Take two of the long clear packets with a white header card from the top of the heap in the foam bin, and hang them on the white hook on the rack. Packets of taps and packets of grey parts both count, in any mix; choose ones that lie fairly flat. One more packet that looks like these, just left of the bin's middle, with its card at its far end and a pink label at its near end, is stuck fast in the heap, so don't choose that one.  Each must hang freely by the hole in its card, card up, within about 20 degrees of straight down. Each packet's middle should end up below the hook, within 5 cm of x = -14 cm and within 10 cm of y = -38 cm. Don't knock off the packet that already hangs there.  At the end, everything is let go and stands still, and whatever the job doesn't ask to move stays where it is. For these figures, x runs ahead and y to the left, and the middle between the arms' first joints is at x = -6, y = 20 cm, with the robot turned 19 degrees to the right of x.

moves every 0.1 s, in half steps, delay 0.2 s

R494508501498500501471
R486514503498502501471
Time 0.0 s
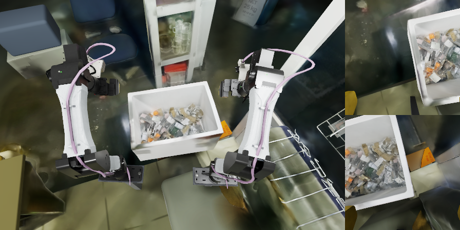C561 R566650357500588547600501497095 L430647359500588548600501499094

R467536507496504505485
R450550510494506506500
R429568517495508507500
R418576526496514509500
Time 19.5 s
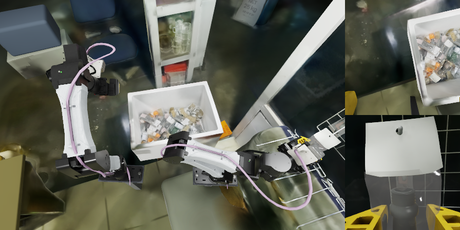C561 R620642297589486543544501410036 L430647359500588548600501499094

R511504503502502495490
R513504502502502495490
R513506502502502492490
R515508506502502492490
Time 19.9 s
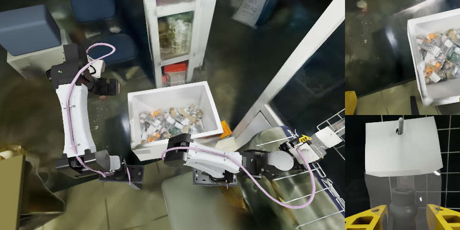C561 R622642299589485543544501410036 L430647359500588548600501499094

R511508503503502494490
R510504501503502494490
R513504502503502494490
R515506506503500494490
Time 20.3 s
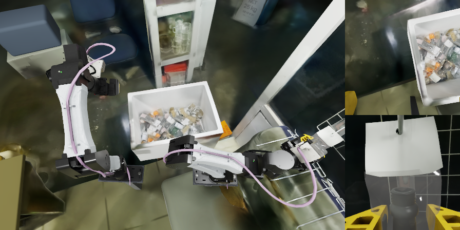C561 R624643300589483543544501410036 L430647359500588548600501499094

R511508503503500494490
R508506502503502494490
R509504504503502494490
R511504507505500493490
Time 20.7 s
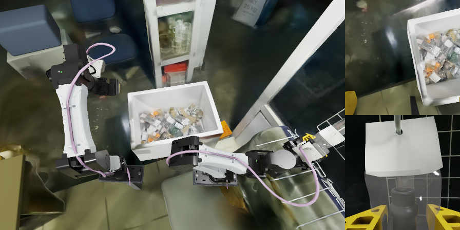C561 R627643300588481543544500410036 L430647359500588548600501499094

R509506504503502494490
R508506502503502494490
R509504504503502494490
R512506505505500493490
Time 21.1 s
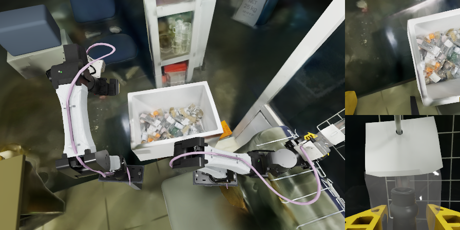C561 R629643301588479543544500410036 L430647359500588548600501499094

R508506502504500495490
R506504503503500494490
R507508505504500495490
R511508507506500494490
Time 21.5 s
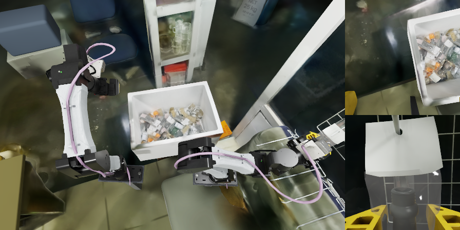C561 R632643302588476542543500410036 L430647359500588548600501499094

R505506504504500495490
R504504502506502494490
R506508503504500495490
R510510506506500494490
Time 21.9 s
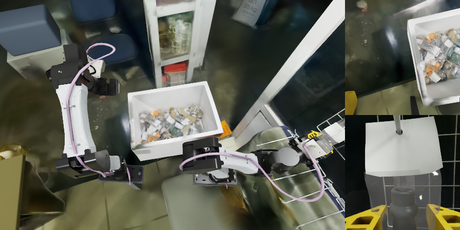C561 R634643303587474542543499410036 L430647359500588548600501499094

R506508503504500495490
R505508504505500497490
R506508506505500497490
R508508507506500494490
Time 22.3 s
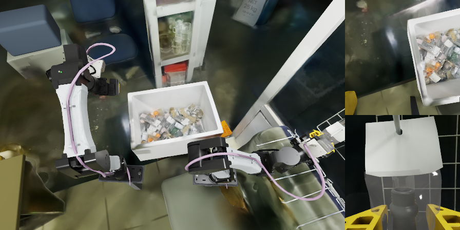C561 R636643304587472541543499410036 L430647359500588548600501499094

R506506503505500497490
R500506500
R497506499
R497506499
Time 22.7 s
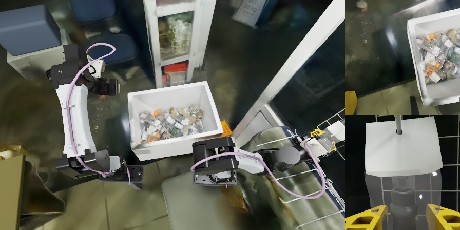C561 R637643305586469541543499410036 L430647359500588548600501499094

R496506500
R496506500
R496506500
R497506499
R498506501
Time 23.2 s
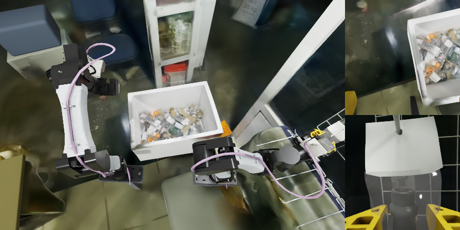C561 R637643305586469541543500410036 L430647359500588548600501499094

R500506500
R500506500
R500506500
R500506500
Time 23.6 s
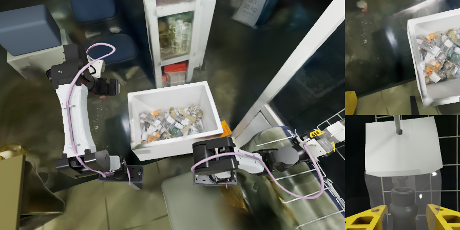C561 R637643305586468540543501410036 L430647359500588548600501499094

R501504502
R503504501
R503504501
R503504501
R503504501
R503504501
R502504499
R500504500
R500504500
R501504502
R500504500
R500504500
R500504500
R500504500498500501535
R501504502498500501535
R500504500500500500530
R498492501
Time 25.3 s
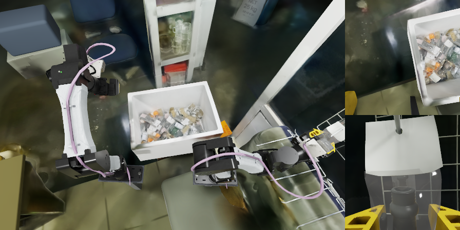C561 R637644305586469540543501410054 L430647359500588548600501499094

R497488499499500494500
R497486499499500494500
R497486499499500494500
R484486495498502497500
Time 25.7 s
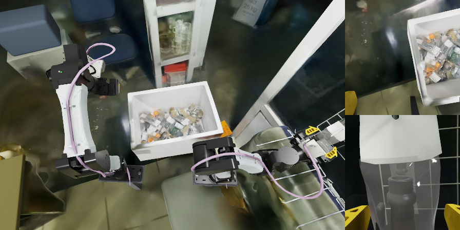C561 R637646305587471540543502410069 L430647359500588548600501499094

R472486491497504499500
R440488479493508508500
R421500469490512519500
R411518461490516531500
R418542461490516543500
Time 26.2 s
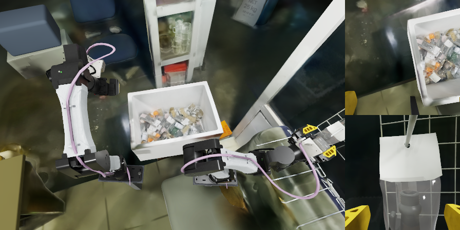C561 R630640304586468539541498409069 L430647359500588548600501499094

R447556470490512547500
R467558478494508547500
R486552492498502538500
R495540498499498526500
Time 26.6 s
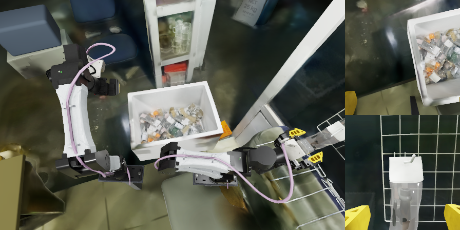C561 R615637297591474532532495405069 L430647359500588548600501499094

R497522502500498516500
R496506500499498507500
R494494501
R493488499
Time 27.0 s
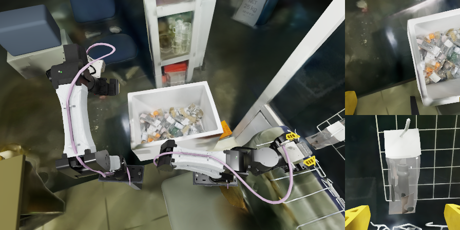C561 R614643297594486532532499405069 L430647359500588548600501499094

R494488501
R496490500
R497496499
hold
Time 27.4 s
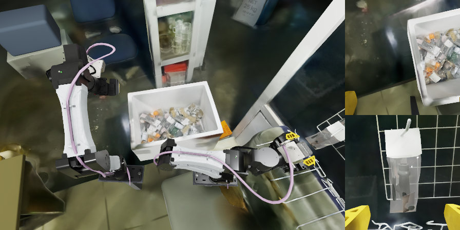C561 R614643297594488533533499406069 L430647359500588548600501499094

hold
hold
hold
R499504510497496502500
